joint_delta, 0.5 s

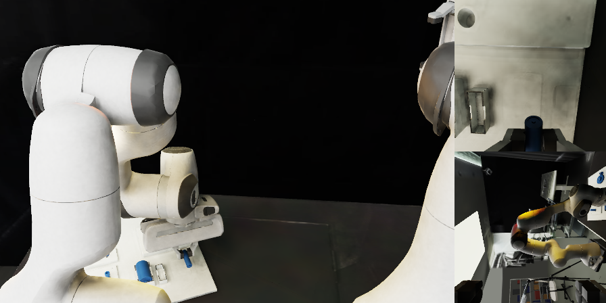R joints 7 6 -44 -95 67 32 17, 401 -310 615, -40 91 -11, 4 -10 -99, 78. L joints -4 17 -6 -146 -5 153 16, 404 167 61, -18 -4 -98, 40 -92 -4, 13. Camera -387 31 880, 84 3 -54, 4 -100 0

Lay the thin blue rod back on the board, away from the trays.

L524578461577460476531487
